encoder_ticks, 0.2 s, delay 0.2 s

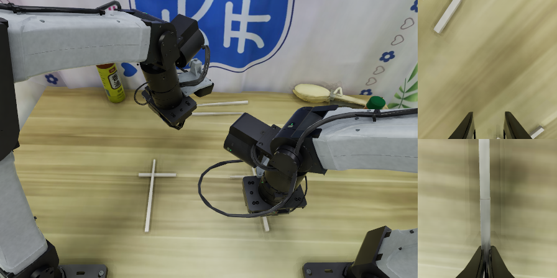R joints 51 79 42 -51 0 46, 130 -117 35, 1 2 -100, 10 -99 -2, 5. L joints -34 106 82 -55 -2 13, 322 68 86, 16 -7 -98, -73 -68 -7, 24. Camera -82 6 555, 60 -2 -80, -1 -100 2
2628,2951,2522,1471,2046,2566,5,1657,3259,2976,1424,2028,2200,24

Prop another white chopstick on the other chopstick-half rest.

2641,2981,2488,1522,2068,2640,0,1669,3544,3332,1345,2006,2629,24
